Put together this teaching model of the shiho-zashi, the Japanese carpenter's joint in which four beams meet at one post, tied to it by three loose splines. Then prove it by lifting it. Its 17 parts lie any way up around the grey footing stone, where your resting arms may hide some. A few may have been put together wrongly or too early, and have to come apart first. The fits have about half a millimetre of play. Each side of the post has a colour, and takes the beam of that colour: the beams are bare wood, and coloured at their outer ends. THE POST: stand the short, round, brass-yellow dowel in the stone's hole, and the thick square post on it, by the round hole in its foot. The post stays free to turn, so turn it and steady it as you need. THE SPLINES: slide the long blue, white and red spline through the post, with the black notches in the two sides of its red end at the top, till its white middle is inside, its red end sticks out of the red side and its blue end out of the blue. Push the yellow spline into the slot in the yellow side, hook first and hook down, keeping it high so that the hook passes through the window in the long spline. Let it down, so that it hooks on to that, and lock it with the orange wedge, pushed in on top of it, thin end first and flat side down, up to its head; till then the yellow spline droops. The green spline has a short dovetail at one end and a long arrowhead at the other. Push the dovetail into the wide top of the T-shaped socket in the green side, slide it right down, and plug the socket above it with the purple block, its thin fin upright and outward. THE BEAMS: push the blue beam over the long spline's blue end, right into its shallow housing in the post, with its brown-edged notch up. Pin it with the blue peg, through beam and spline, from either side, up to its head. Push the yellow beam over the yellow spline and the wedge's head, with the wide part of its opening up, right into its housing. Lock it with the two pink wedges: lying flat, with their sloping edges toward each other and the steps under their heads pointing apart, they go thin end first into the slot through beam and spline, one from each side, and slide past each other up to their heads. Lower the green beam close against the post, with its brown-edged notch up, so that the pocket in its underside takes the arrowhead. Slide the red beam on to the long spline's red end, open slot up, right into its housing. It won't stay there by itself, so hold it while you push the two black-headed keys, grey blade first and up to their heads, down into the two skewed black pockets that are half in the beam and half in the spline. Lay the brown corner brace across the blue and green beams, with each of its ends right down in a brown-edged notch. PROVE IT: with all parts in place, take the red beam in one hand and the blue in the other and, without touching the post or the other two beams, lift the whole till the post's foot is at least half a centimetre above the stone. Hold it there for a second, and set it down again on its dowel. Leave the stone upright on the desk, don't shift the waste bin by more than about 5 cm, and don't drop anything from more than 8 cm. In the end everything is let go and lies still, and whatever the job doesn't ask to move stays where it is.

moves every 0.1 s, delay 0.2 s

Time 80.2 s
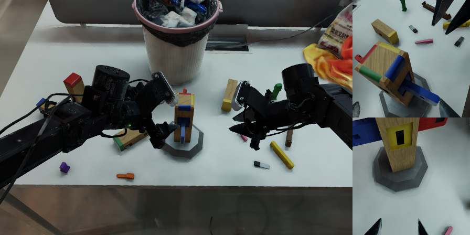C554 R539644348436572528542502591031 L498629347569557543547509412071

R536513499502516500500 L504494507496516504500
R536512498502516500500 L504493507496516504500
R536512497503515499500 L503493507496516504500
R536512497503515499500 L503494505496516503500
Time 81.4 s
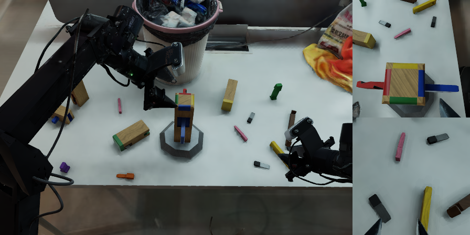C554 R575662338459572557582502557031 L501625358569572504504503400071

R512501501502506499500 L502495496499502497500
R512502501501505499500 L502495496499502497500
R511501501501504499500 L502495496499502497500
R510502501501504499500 L503495496499502497500
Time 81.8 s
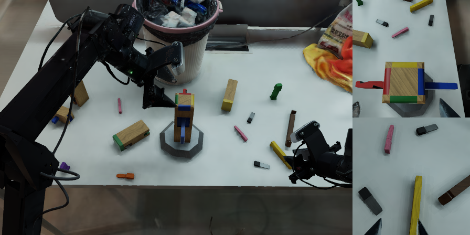C554 R579663337463571559585501552031 L501625358569573502502501400071

R510503500501504499500 L502496498
R510502501502504499500 L501498499
R509501502502504499500
R506499503501503499500
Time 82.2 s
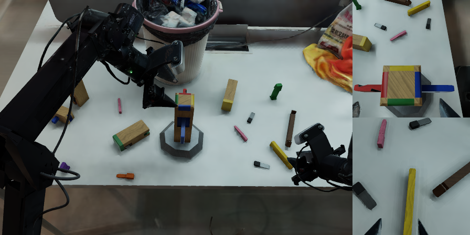C554 R582664337465572560587501549031 L501624358570571501500501400071

R504498503
R504498502
R503498502
R503498502
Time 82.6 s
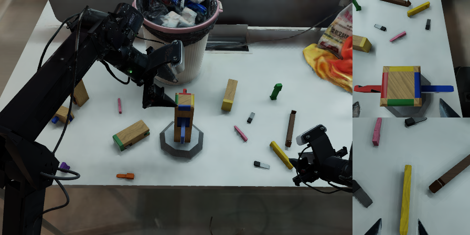C554 R583665336466572561588501547031 L501623358571571501500501400071

R503498502
R502498502
R501498502
hold
hold
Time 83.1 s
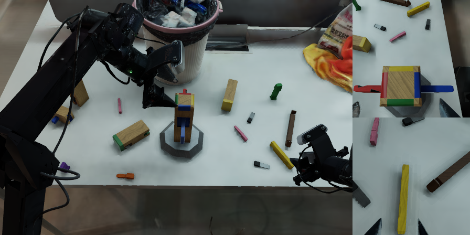C554 R584665337467572562588501547031 L501623358571571500500500400071

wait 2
R497510505 L505508501500501500500
R494519510 L510515501500502500500
R495518507 L508512503
R496515506 L509509502502502499500
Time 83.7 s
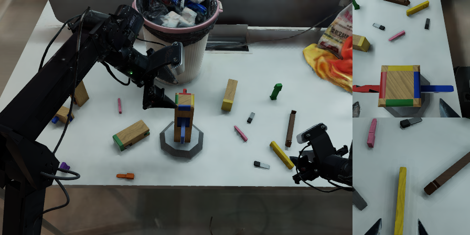C554 R584666338468571562589500546031 L502625358570571499500499400071

R496514507 L508507503503502499500
R494516506 L509507502502502500500
R495514504 L508505502
R497511503 L506505502
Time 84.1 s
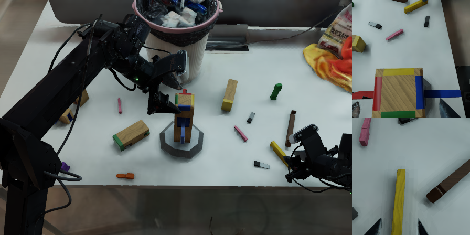C554 R582671341468571562589500546031 L504630358570571498498499400071

R497509502 L504504503
R497509502 L504504502
R496510502 L505504502
R497510502 L505504502
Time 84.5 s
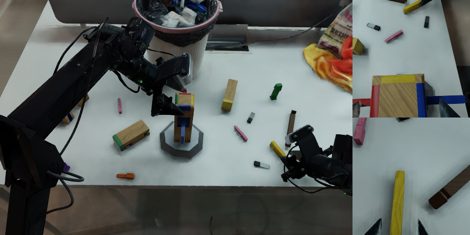C554 R581675343468571563589500546031 L506632358570571497496500400071

R497508501 L503503502
R498506500 L502502502
R498504499 L501500502
R499503498 L501499502
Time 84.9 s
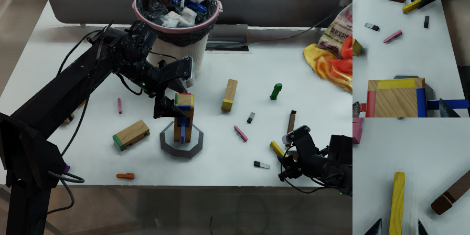C554 R581677344468571563589500546031 L507634358571571497496499400071

R499503498 L500499502
R499503498500500500469 L500498502502500500463
R499503498500500500469 L500499502502500500463
R499503498500500501483 L500499501501500500475
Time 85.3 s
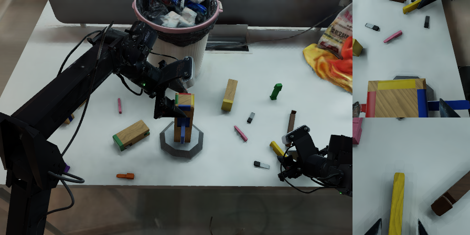C554 R581677344468571563589499546024 L508634358571571497496500400065

R499502499499500501491 L500499501501500500487
R499502499499499500491 L500499501501500500487
R499502498499499500491 L500499501501500500487
R499502498
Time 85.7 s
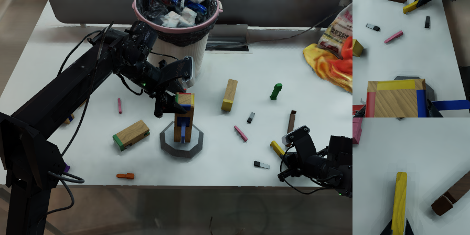C554 R581677344468570563589499546009 L508634358571571497496500400048

R499502498
R499502498
R499502498
R499501498
R499501498
R499501498
R499501498
R499501499
R499501499
R500501499
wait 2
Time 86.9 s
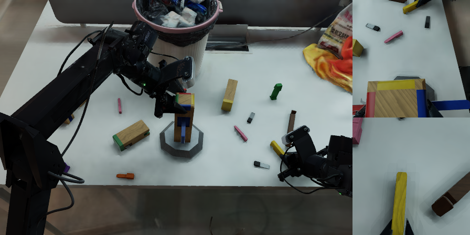C554 R580677344468571563589499546010 L508634358571571497496500400048

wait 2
R496486500500498500491
R492471502500495500491
R481466507502488500491
R473465514505483499491
R478477511505486499491
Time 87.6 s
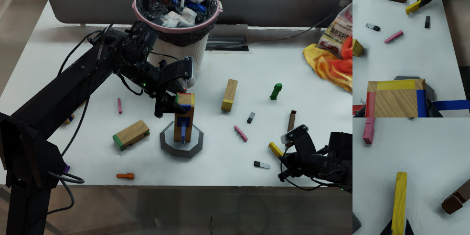C554 R578674343464573558586503550010 L508634358571571497496500400048

R477479511505486499491
R474478513505483499491
R479480513505486500491
R478481512505486500491
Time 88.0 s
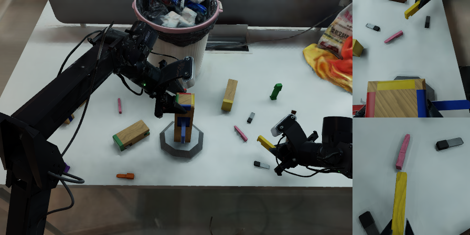C554 R568667345453573550575503566010 L508634358571571497496500400048

R473479513504483500491
R478479512506486501491
R477480510505486501491
R473480512504483500491
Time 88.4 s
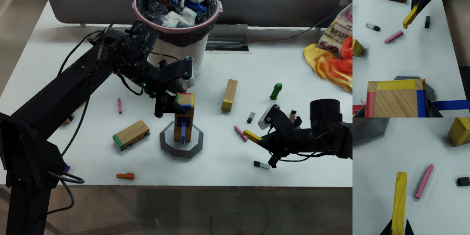C554 R559662348444573539560503580010 L508634358571571497496500400048

R477481512505486500491
R477481510505486501491
R473479512505483500491
R477480511505486501491
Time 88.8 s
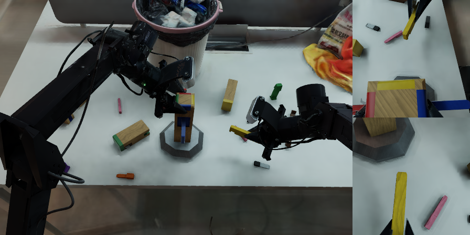C554 R550658350437573528545504589010 L508634358571571497496500400048

R476481508504486501491
R476481510504485501491
R477482510505486502491
R480484507504488502491
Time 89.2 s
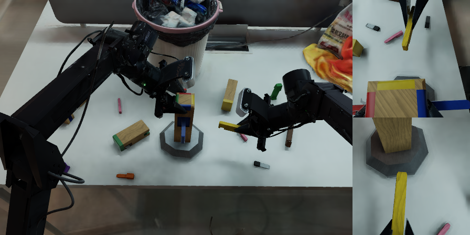C554 R542654353433573516527504596010 L508634358571571497496500400048

R484485508504490501491
R483484507504491501491
R486486506504493502491
R492489506504496502491
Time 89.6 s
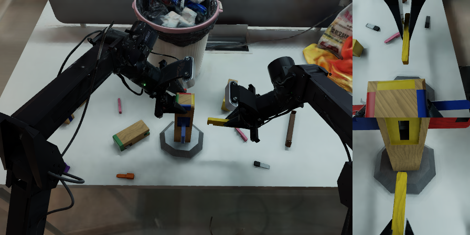C554 R535650354431572506512504599010 L508634358571571497496500400048

R493491507504498502491
R492491507505499502491
R489491507505499502491
R490490508505499502491
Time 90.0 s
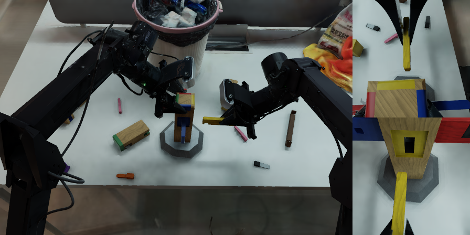C554 R532649354431572502507504600010 L508634358571571497496500400048

R490490509505499502491
R492491508504500502491
R494492507504500502491
R497492507504501501491
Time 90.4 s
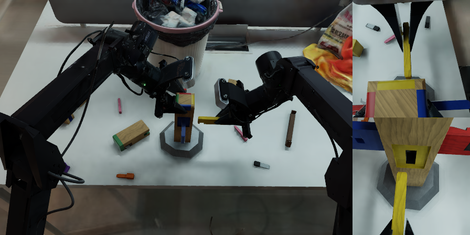C554 R528649355431572501505503600010 L508634358571571497496500400048

R498491508504501501491
R498491508504501501491
R499492508504501501491
R499493507504501501491
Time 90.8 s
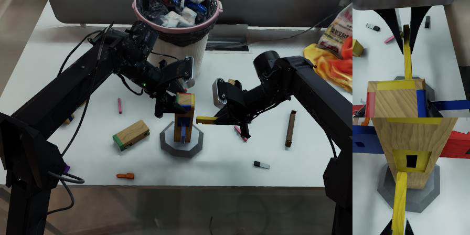C554 R528649355431572501504503600010 L508634358571571497496500400048

R499494506504501501491
R500495505503500501491
R500496502
R500497501
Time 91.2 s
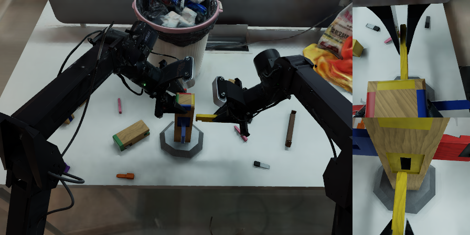C554 R527648356430572503505501600010 L508634358571571497496500400048

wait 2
R499499500
R497499500
R496499500
R495499500
R494499500500500501491
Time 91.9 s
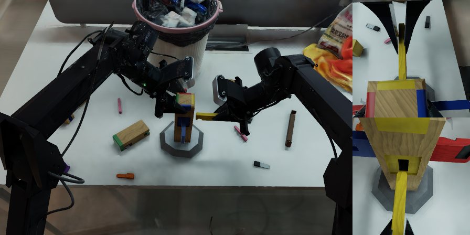C554 R527647357430571503505500600010 L508634358571571497496500400048

R494498501
R496499501
R497499500
hold
